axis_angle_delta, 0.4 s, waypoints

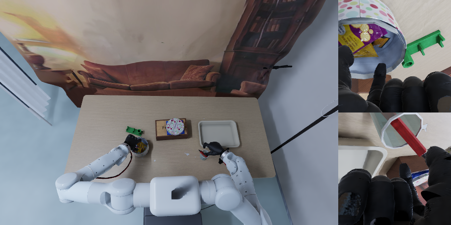R 317 -246 105, -5 84 -53, -99 4 16, 37, tips 3 -125 192, 4 -171 194, -6 -135 119, 4 -134 105, 26 -135 103. L 390 248 82, -9 -33 -94, 97 -23 -1, 50, tips 4 123 196, 11 185 195, -2 143 106, 14 142 90, 39 133 86. Camera -103 27 1410, 50 -2 -87, -4 -100 0

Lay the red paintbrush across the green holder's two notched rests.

right position: 0.0 2.5 -1.8; rotation: 0.63 -0.25 0.74 0.9; gripper: 3.4; thumb: 0.0 0.0 0.0; index: 0.0 0.0 0.0
left position: 0.0 0.0 0.0; rotation: -0.17 0.59 -0.79 0.6; gripper: 5.2; thumb: 0.1 0.1 0.0; index: 0.1 -0.1 0.0
